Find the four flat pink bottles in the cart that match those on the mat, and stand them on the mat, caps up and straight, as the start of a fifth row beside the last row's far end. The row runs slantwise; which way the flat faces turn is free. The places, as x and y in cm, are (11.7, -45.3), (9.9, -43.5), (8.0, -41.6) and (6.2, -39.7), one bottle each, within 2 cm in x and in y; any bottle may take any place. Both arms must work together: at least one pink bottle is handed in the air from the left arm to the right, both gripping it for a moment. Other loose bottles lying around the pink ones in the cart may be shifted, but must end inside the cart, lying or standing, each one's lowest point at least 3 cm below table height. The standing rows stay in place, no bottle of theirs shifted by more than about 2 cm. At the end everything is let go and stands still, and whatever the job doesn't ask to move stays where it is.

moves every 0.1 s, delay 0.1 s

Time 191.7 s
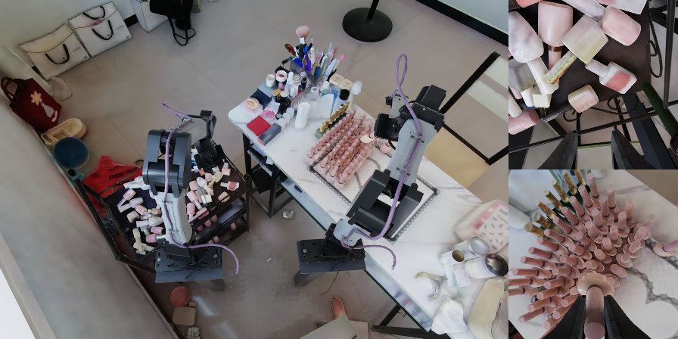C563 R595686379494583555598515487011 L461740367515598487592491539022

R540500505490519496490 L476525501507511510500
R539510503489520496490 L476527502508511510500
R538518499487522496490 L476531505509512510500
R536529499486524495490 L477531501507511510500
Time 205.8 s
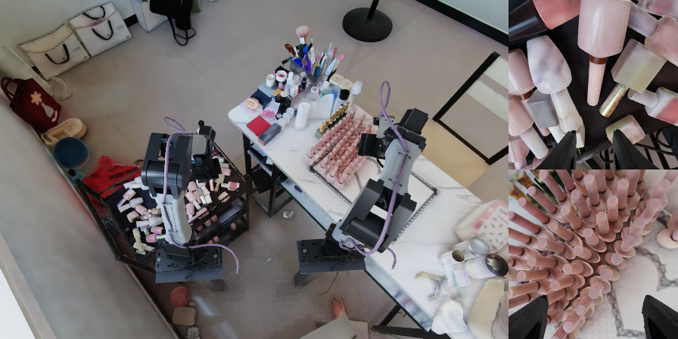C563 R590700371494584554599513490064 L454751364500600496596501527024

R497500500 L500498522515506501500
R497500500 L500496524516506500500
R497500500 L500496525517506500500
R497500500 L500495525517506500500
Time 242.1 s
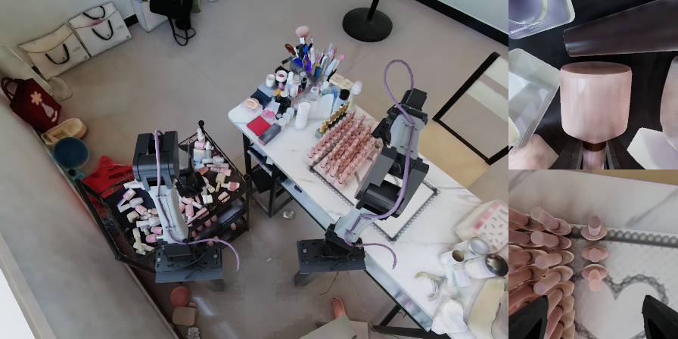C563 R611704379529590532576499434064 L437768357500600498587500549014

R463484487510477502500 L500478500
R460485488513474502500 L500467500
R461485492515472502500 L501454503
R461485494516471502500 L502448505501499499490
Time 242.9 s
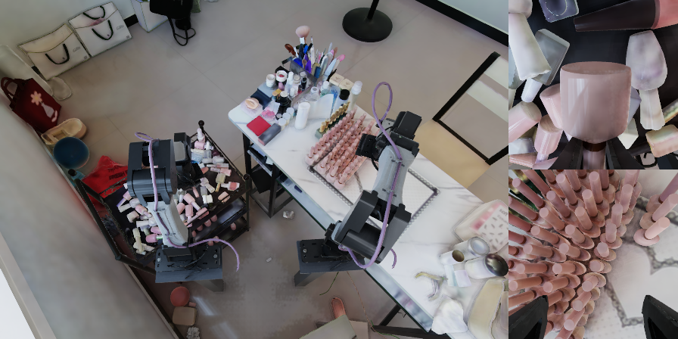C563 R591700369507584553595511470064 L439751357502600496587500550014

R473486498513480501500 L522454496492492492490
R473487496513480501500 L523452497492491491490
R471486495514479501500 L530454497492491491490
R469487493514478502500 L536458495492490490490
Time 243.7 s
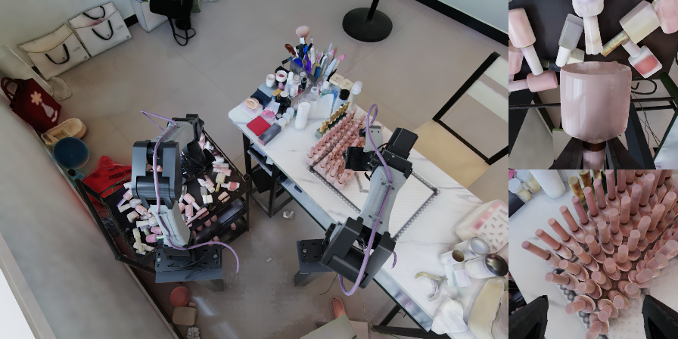C563 R576698363483573566598516508064 L456731357518597481579497561014

R468488490512479503500 L547477496491489490490
R467488490512479503500 L547479495490488490490
R468489489512479503500 L547481495489488490490
R467489488512479504500 L548480495489488490490
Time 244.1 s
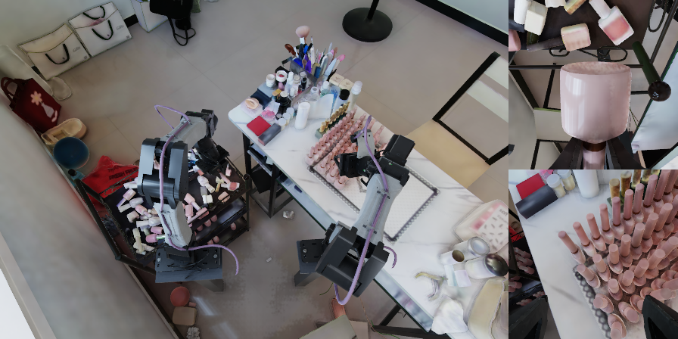C563 R568696359470567568595516526064 L471726356527593476574495567014

R467489488512479504500 L549480496490488490490
R467489488512480504500 L548479497490488490490
R466489488512480504500 L548479497490488490490
R465488487512479504500 L549478497489488489490
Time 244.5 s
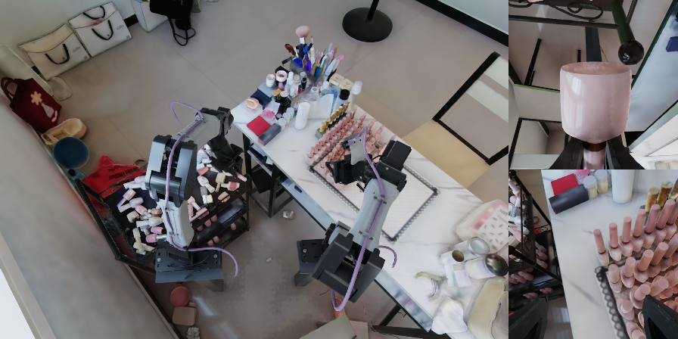C563 R561696356458562566589515543064 L485723356537589471568496573013

R465488487512479504500 L549479497489489489490
R465489488512479505500 L549478497489489489490
R465490489512479505500 L550478498489489489490
R465491490512480505500 L550477499489488489490
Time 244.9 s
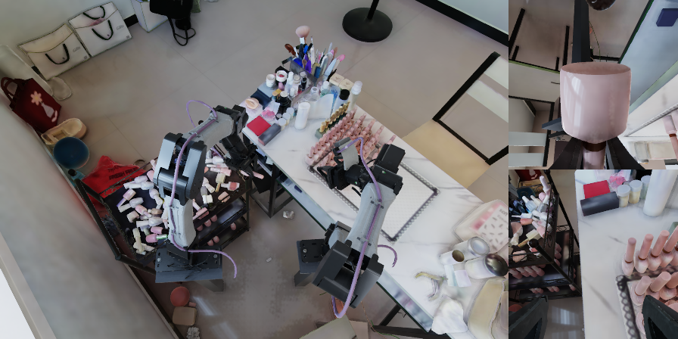C563 R552695353446556562580512559064 L499720354546583467562498579013

R464492492512479505500 L551477500490488488490
R463493495513479505500 L552477501491488488490
R468493498513481505500 L547478502492489488490
R468496502513482505500 L541480504493491489490
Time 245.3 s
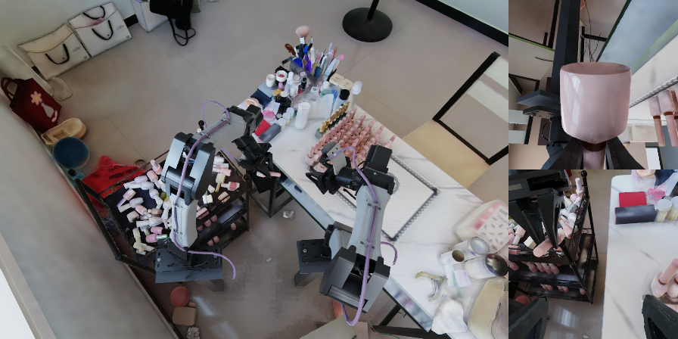C563 R542696350433551553566510574064 L513716353554576464554501584013

R469497504513484505500 L533481506494492490490
R473496505512487505500 L525483507496494492490
R479496507510492505500 L517485506498496493490
R484496509508495505500 L513486505499497494490
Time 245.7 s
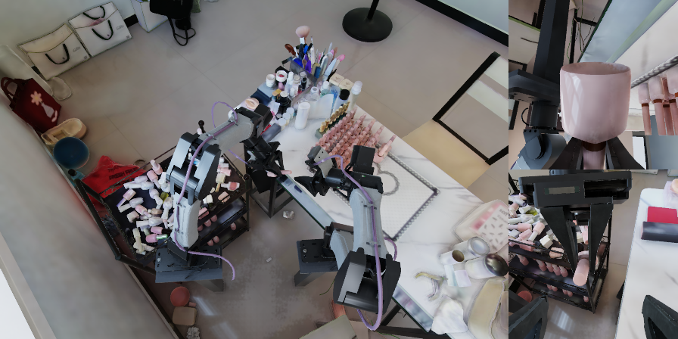C563 R534699350424547546554504584064 L521714353560571464549503587013

R486498508506496505500 L510488504500498494490
R489498508505498504500 L509488504500499495490
R491497508504499503500 L508488504500500495490
R493496507504499502500 L507488503500500495490
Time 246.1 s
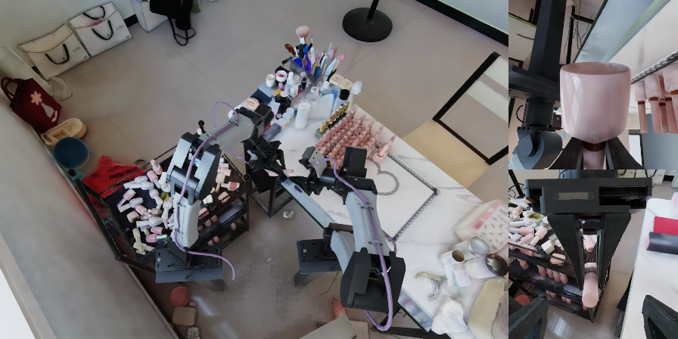C563 R529701351421543545550502586064 L522714354561571464547504588013

R495497507503500502500 L507489503500500495490
R495499506503500502500 L506489502500500495490
R494501505502500502500 L506489502500500495490
R495500505502499502500 L506489502500500495490
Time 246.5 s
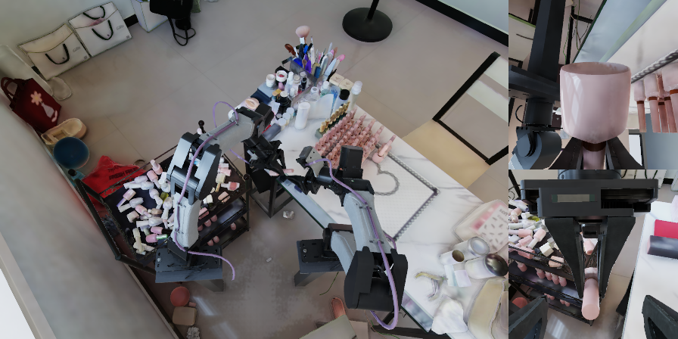C563 R528702352421542545550502587064 L522714354561571465547503588013

R497497505503500502500 L506489502500500495490
R498495504503500501500 L506489502500500495490
R498494502503499501500 L506490502500500496490
R498494501503499501500 L504492502500500497490
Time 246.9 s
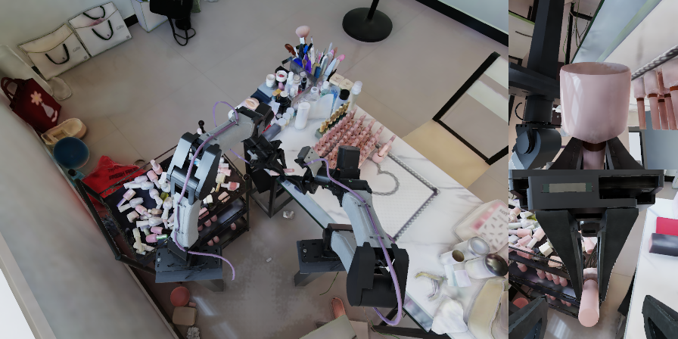C563 R527704353421542545550503586064 L523713354562569464547503588013

R499493501503499502500 L502495501
R499494501503499502500 L501497500
R499494501502499502500 L500498500
R499494501 L500498500
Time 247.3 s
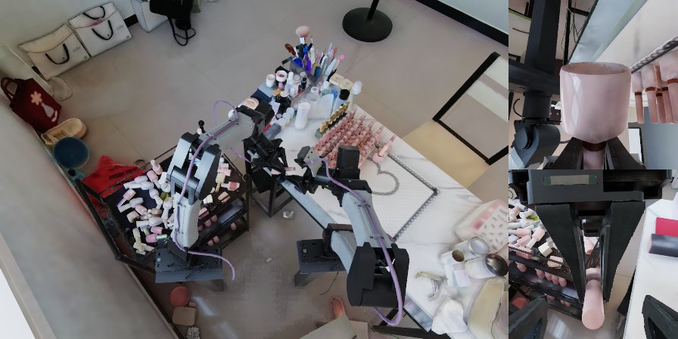C563 R527704353421542545550502586064 L523711354564568464547502588013

R499494500 L500498500
R498494500
R498494500
R499494500
R499494501502499502500
R499494501502499502500
R498494500502499502500
R499494500502499502500
R499494500502499501500
R499494501503499501500
R499494500503498501500
R499494500503499502500
R499494500502499502500
R498494500502498502500
R498493500503498501500
R498493500503498501500
R499493500503499502500
R499493500502499502460
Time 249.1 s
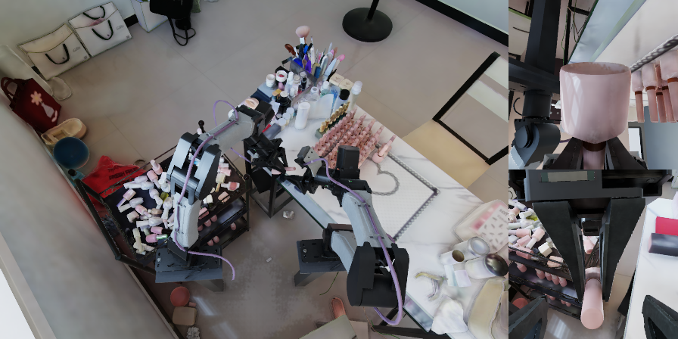C563 R527704353421542545551503586064 L523711354564568464548502588013

R499493500502499502460
R498493500503498502460
R498493500503498501476
R498493500503498502488
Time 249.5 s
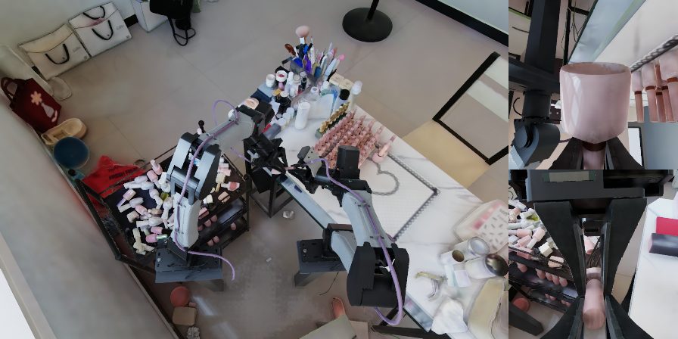C563 R527704353421542545551503586013 L523711354564568464547502588013

R499493501503499501489
R499493501503499501489
R499493501503499501489
R499493501503499501490
R499493501503499501490
R499493501503499501490
R499493501503499501490
R499493501503499501490
R499494501503499501490
R499494501502499501490
R499495501
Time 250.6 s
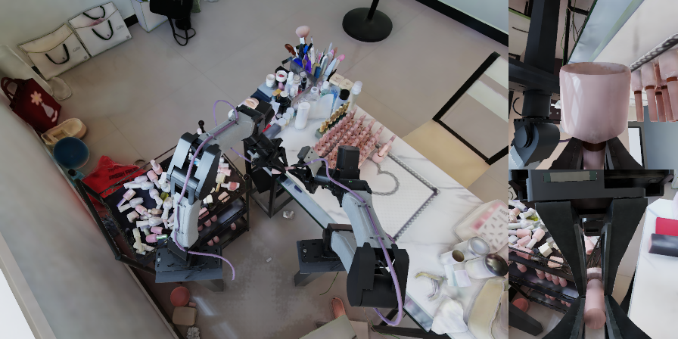C563 R527704353421542545551503586012 L524711354564568464547502588013

R499495501
R499494501
R499494501
R498494501502498501490
R498494501502498501490
R499494501
R499494501
R499494501
R498494500
R498495500
R498494500502498501490
R498494500
R498494500
R498495500
R499495501
R499494501
R499494501
R498494500 L500500500500500500514
R498494500 L499500500500500500512
R498494501 L496496502501500501510
R499495501 L493493505
R502491500500501501490 L486489506502500502500
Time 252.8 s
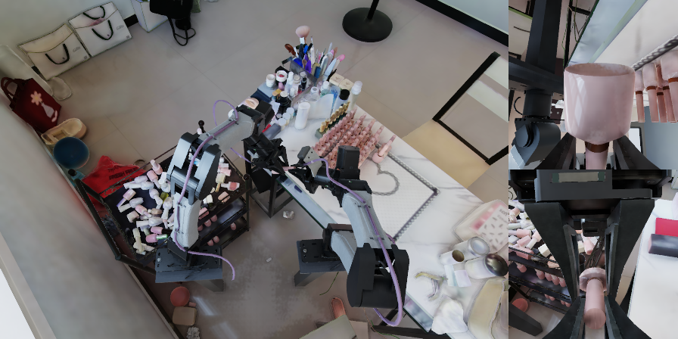C563 R527704353421542545551503586011 L523711354563568463548503588025

R505486500499504501490 L480485510504500502500
R511476498496510500490 L473486510505500503500
R519468499493515500490 L468489507506500505500
R526462500491520499490 L463494503506501506500
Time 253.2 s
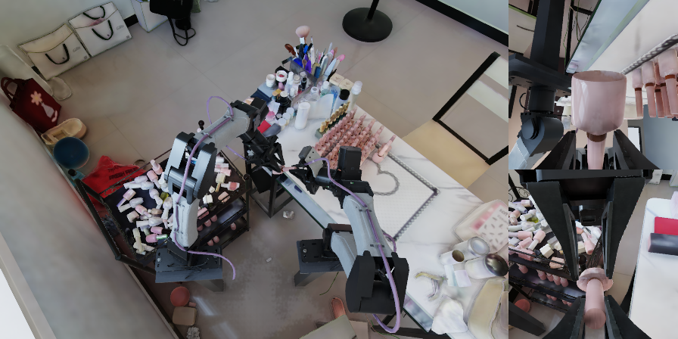C563 R527702352422543546552504585011 L520708355564568463547503588025

R528465498487523499490 L463497501506501507500
R532479497482524500490 L462500499505502507500
R536489499480525500490 L462501499505502507500
R542500504480525500490 L461501499506502507500
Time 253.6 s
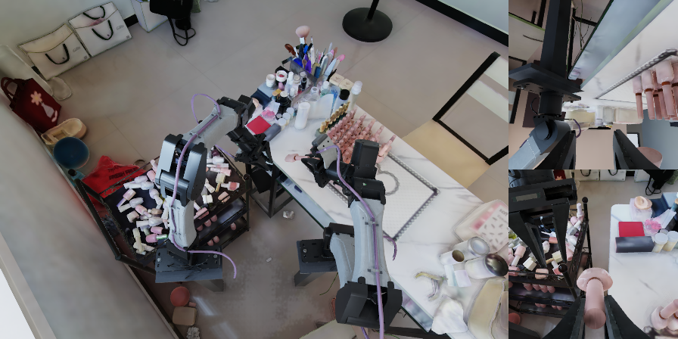C563 R537686353436546562571505570011 L509706356561571466546503589025

R544504506481524500490 L461500499506502507500
R545505508482524500490 L462500499506502507500
R545503509484524499490 L464500499505503507500
R545501509485523499490 L470501498504503507500
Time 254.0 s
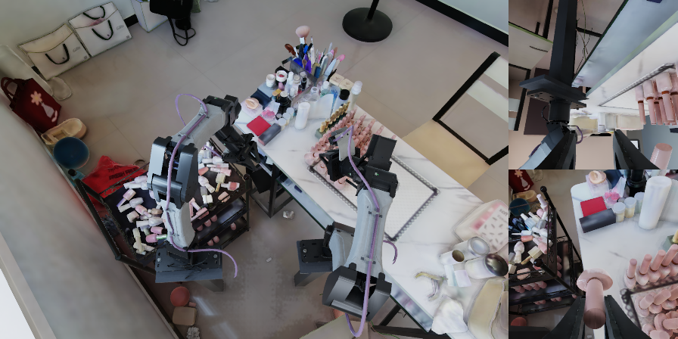C563 R549686356452556567585514550011 L500706355559574468546502589025

R546500510486523498490 L475501497504503506500
R547499510486524498490 L483501497503502505500
R547499510486524498490 L488501498503502504500
R548499510486525498490 L491501499503502504500
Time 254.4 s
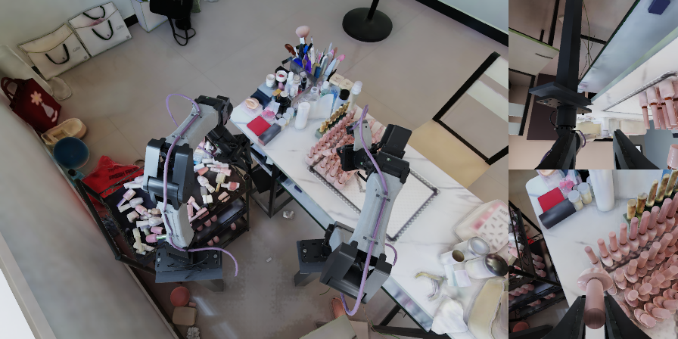C563 R563686360468567568595518526011 L493706355557576469546502589025

R549499510487525498490 L492501500502501504500
R549498509487526498490 L492501500502501503500
R550499509487526498490 L493501500502501503500
R550499509486526498490 L493501500502501503500
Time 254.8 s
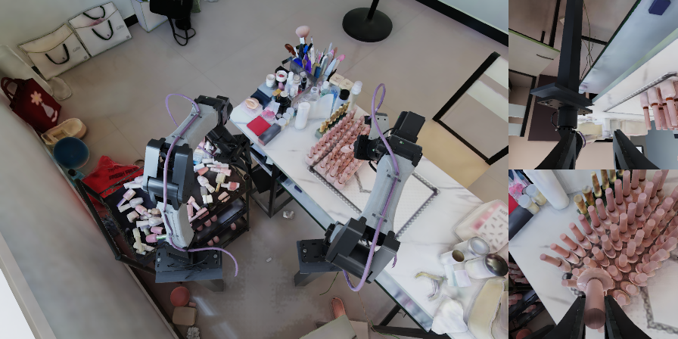C563 R578686365487577563598518498011 L493706355556577469547501588025

R551499508486526498490 L493501500502501503500
R549502507486527498490 L493501500502501503500
R547505505486527498490 L493501500502501503500
R539516501486527497490 L493501500502500503500
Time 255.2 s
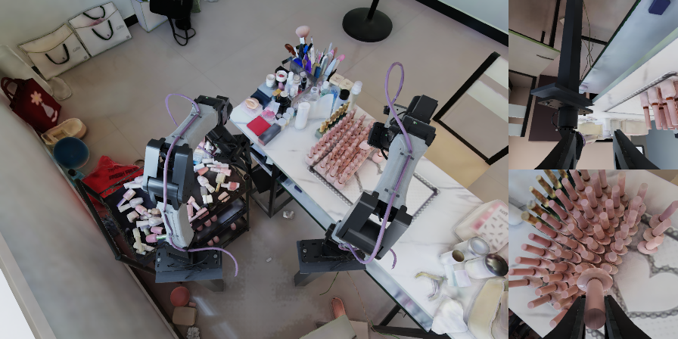C563 R592685370503584554595514473011 L493706355556577469547501588025

R534525499486527497490 L493501500502500503500
R527535497486527497490 L494500500502500503500
R524540498487526497490 L495500501502500503500
R519544500490522497490 L495500501501500503500
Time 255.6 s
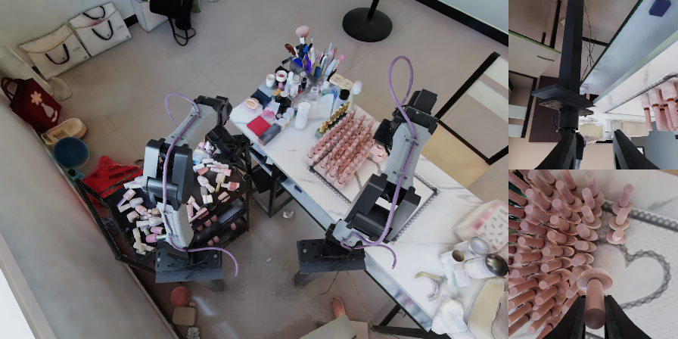C563 R601692371516591539586507449011 L492706354555577469547501588025

R517542500492517497490 L495500501
R514532501495512496490 L496500501
R513525503498508496490 L496500501
R511521504499505497490 L496500502
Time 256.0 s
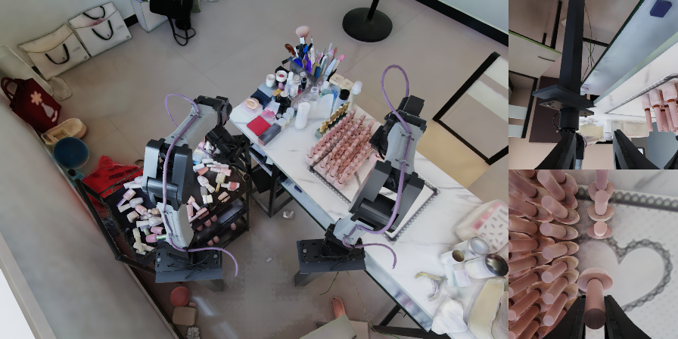C563 R604704371521593529577502436011 L492706354555577469547502588025

R509520503499503498490 L496500502
R508519503498502498490 L496500502
R507517501498502498490 L496500502
R506514501498502498490 L496500502
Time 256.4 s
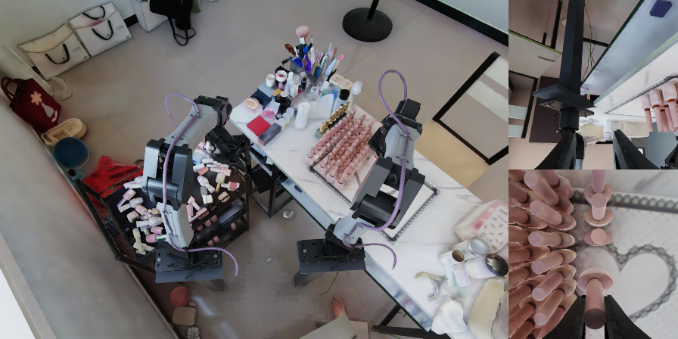C563 R605709372523593529576502435011 L492706354555578469548502588025

R506514500498502498490 L497499502
R506514499498502499490 L498499502
R505516499497502499490 L499498502
R505514498497501499490 L499498502
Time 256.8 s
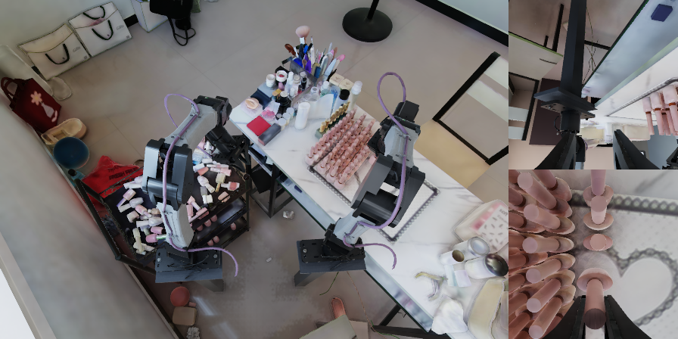C563 R605711373524592530576502435011 L491707354553579469548503588025

R504512498497501499490 L500498502
R504509497498501499490 L500498502
R503508497497501499490 L500498502
R503508497497501499490 L500498502
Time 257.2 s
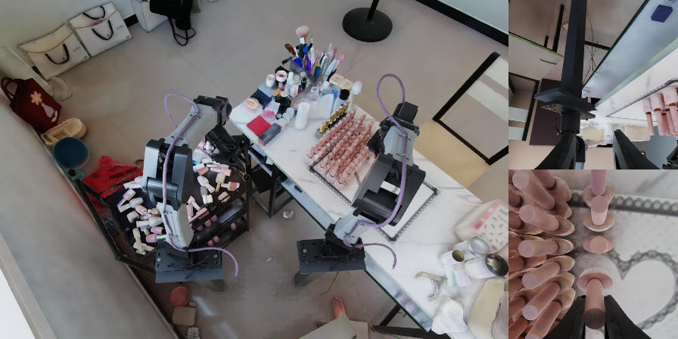C563 R606713373524592530576502435011 L491707354553579469548503588025

R503507497497501499490 L500498502
R503507496497501499490 L500498502
R503507496497501499490 L500498501
R503507496497501499490 L500498501
R503507496497501499490
R503507496497501499490
R502507496497501500490
R502505497
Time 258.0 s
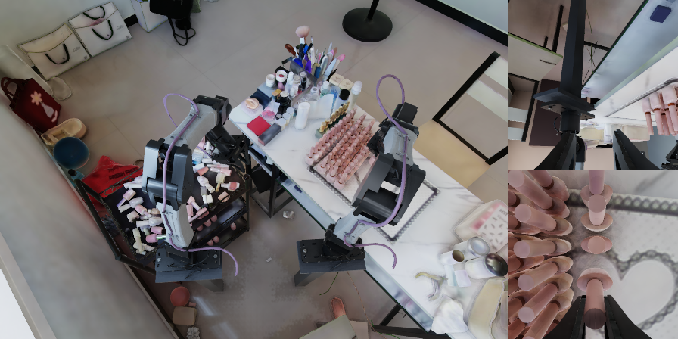C563 R606713373524592530575501434011 L491706354553579469547502588025

R501503499
hold
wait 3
R501501501
R502502502
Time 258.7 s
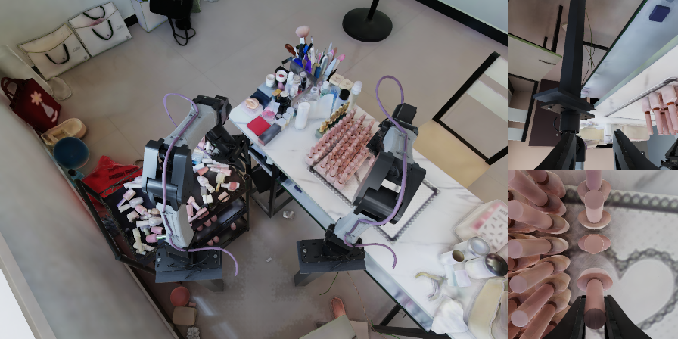C563 R606715373524593528575500434011 L491706355553579470547502588025

R503503505500501499490
R503503507
R504503508
R504502508
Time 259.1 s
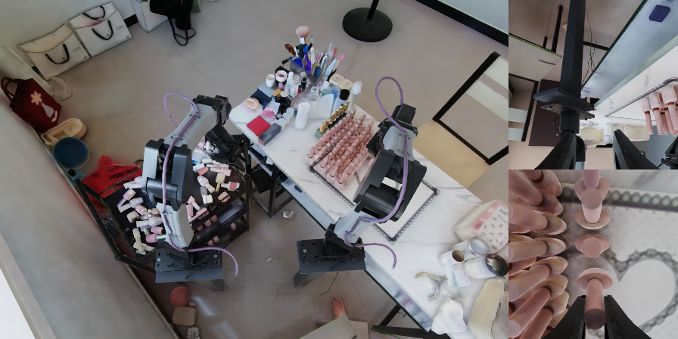C563 R607717373524593526575499434011 L491706355553579470547502588025

R503501508
R503501507
R503500506
R502501505
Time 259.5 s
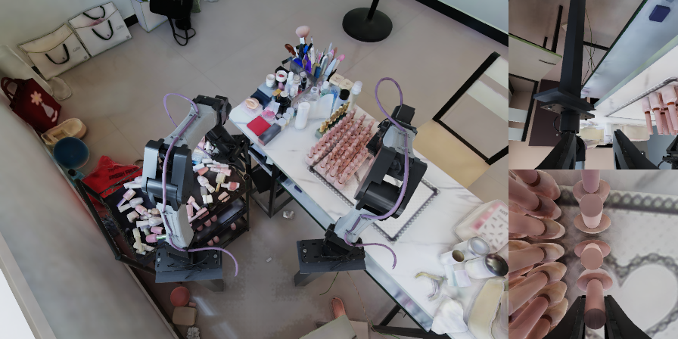C563 R607718374525593526574499433011 L491706355553579470547502588025

R501500504
R501500503
R500500502
hold
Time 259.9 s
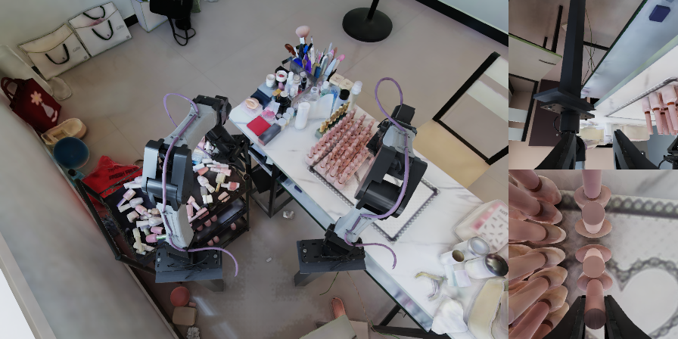C563 R608719375525593527574499433011 L491706355553579470547502588025

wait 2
R499499501500501500530
R499498501500501500530
R499489500499500500523
R499480500
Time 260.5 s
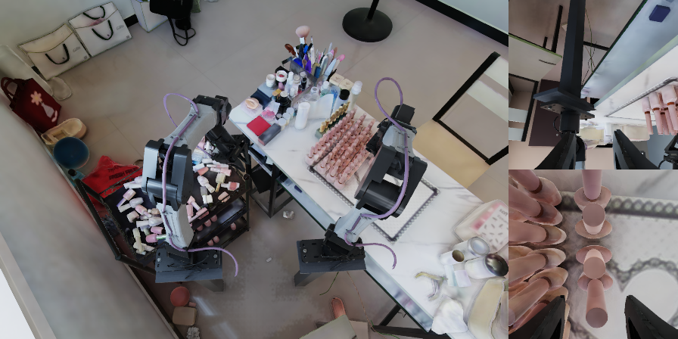C563 R608719375526593527574499433040 L491706355553579470547502588025

R496465497
R493454494
R486449486
R481448480
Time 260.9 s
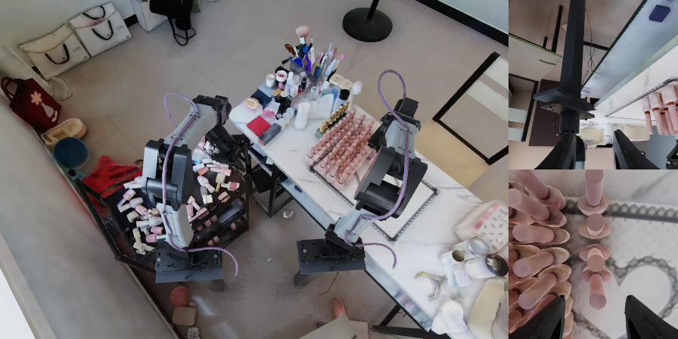C563 R608711375526593526574499433040 L491706355553579470547502588025

R482458479
R484469480
R490482486
R493488490
